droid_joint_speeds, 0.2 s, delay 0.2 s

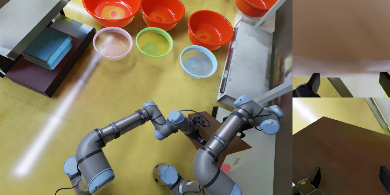R joints -128 -100 -71 -130 106 9, 284 -605 385, -21 52 -83, -81 -57 -15, 88. L joints -143 -112 -79 -43 49 -19, 199 -470 386, -26 -75 -61, -64 -34 69, 88. Camera 9 -20 1369, 41 -7 -91, 9 -99 12

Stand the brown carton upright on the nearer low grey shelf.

[-0.04, -0.02, 0.07, -0.09, -0.14, 0.02, 0.00, -0.06, -0.05, 0.02, 0.15, -0.05, -0.17, 0.00]
